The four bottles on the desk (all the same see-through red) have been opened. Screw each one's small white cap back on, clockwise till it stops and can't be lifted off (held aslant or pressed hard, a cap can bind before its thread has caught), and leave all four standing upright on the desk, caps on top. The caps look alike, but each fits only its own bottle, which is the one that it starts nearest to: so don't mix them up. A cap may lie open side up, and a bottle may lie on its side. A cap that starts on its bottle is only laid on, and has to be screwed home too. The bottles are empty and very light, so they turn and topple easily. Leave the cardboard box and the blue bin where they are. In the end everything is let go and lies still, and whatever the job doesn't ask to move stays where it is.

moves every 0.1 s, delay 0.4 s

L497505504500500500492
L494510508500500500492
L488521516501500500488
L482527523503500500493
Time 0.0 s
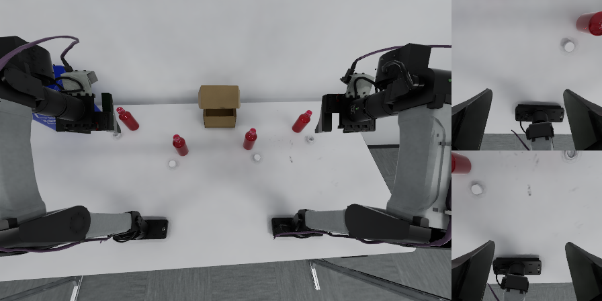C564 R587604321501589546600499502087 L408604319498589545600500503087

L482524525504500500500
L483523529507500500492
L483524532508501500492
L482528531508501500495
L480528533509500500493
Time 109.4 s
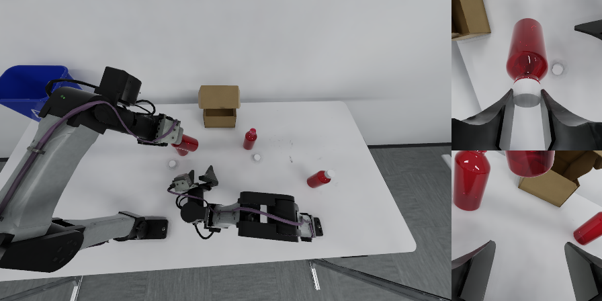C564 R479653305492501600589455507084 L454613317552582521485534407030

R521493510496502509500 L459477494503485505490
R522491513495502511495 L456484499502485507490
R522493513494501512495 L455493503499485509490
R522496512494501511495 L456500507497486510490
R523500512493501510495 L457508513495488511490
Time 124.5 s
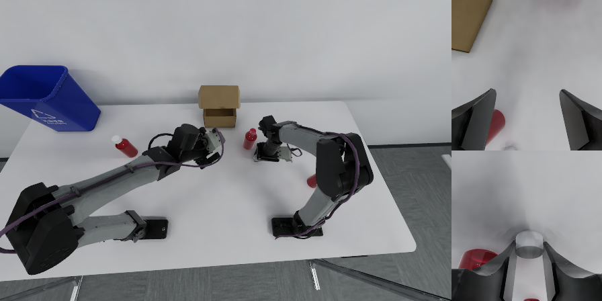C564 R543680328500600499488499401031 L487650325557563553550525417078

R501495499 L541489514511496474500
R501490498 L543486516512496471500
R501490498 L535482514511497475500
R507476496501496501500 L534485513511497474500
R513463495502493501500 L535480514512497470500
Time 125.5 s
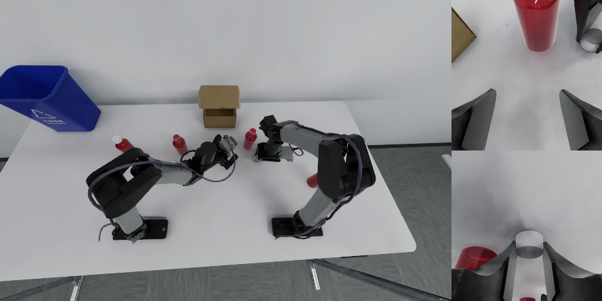C564 R544677327500600499492499400031 L512667332571534562562511423078

R525445497506480503500 L520469506511499478500
R524445495505479503500 L517465505511499479500
R524445495506479504500 L514465504510500482500
R524445493506478504500 L509468503508500486500
R522447492506479504500 L507470501507500488500
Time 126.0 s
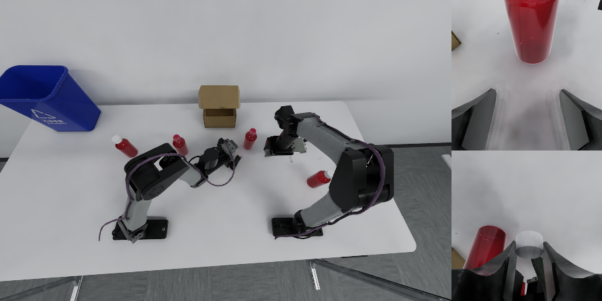C564 R553663329498600504505504400031 L518672335574520564565504424078

R521446491507478503500 L506471501506500489500
R520447490508478503500 L506473500506500490500
R519449489508479503500 L506474500506500490500
R517453488508480503500 L505475500506500491500
R513458487507482503500 L504480500505500493500
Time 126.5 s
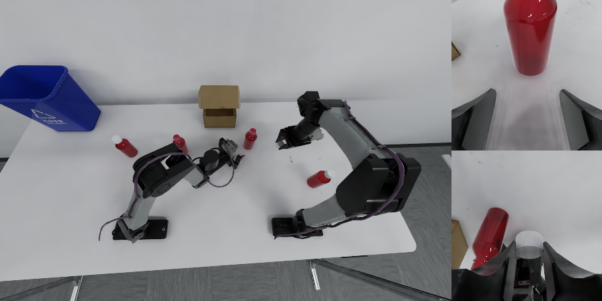C564 R563648331493599509526511404031 L521670336575511565565502424078

R510464487506485503500 L502485501504499495500
R508468489506487502500 L501490501502499497500
R507472490506490502500 L500494501
R505475492505492502500 L500497501
R504477492505493502500 L500498500
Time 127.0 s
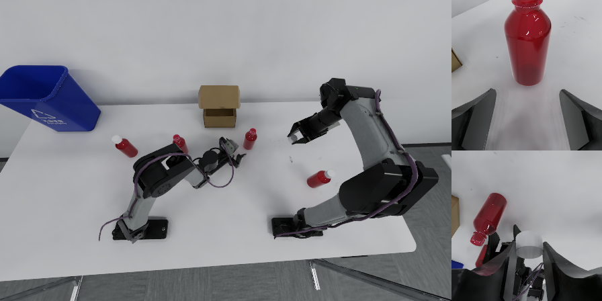C564 R571635330488598514545518412031 L522666336576504565565501424078

R504477493505494502500
R505478494505494502500
R506477494506494501500
R504480495505495501500
R502484495508473497500
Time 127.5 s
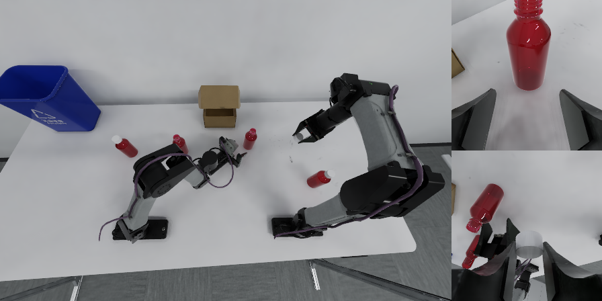C564 R573630329485598515552520417031 L522664336575502566566501425078

R501486496511452492500
R501487497514434488500
R500491497515424486500
R500494496514420485500
R503494497515418484500
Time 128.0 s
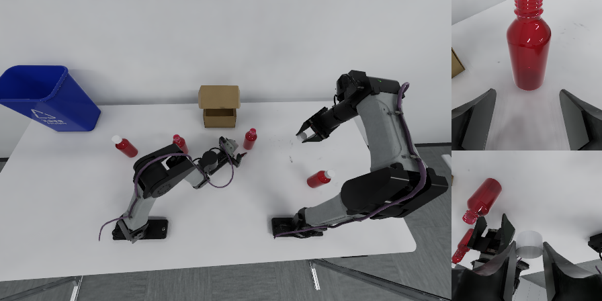C564 R575627328484597517564523427031 L522664336575502566566501425078

R505493499516417483500
R506493500516417483500
R506492500517417483500
R507491498518417482500
R507489497517428485500 L500502500
